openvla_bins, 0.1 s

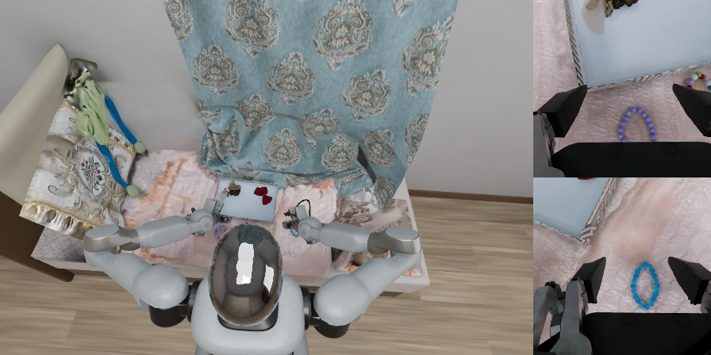R 123 219 1429, -18 5 98, 95 -24 18, 71. L -228 189 1430, 14 4 99, 95 29 -14, 94. Camera 1390, 3 -54 -84

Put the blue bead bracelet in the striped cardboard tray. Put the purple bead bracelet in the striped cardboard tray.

134 135 124 128 129 130 189 125 135 124 129 126 125 231
